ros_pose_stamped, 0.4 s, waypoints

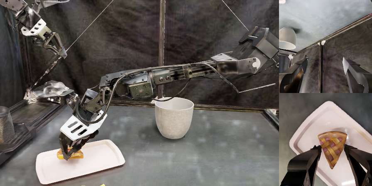R -32 207 47, 14 51 -85, 96 -26 0, 41. L 163 311 270, 50 -49 -72, 71 71 0, 63. Camera -573 -47 392, 94 13 -31, 14 -99 0
right_pose: {position: {x: -0.0321, y: 0.2071, z: 0.0466}, orientation: {x: -0.765, y: -0.583, z: -0.218, w: 0.166}}
right_gripper: {position: 0.0413}
left_pose: {position: {x: 0.1626, y: 0.3110, z: 0.2699}, orientation: {x: 0.354, y: 0.856, z: -0.142, w: 0.348}}
left_gripper: {position: 0.0628}

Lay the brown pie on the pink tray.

right_pose: {position: {x: -0.0305, y: 0.2209, z: 0.0391}, orientation: {x: -0.749, y: -0.591, z: -0.233, w: 0.188}}
right_gripper: {position: 0.0000}
left_pose: {position: {x: 0.1624, y: 0.3111, z: 0.2697}, orientation: {x: 0.354, y: 0.856, z: -0.142, w: 0.348}}
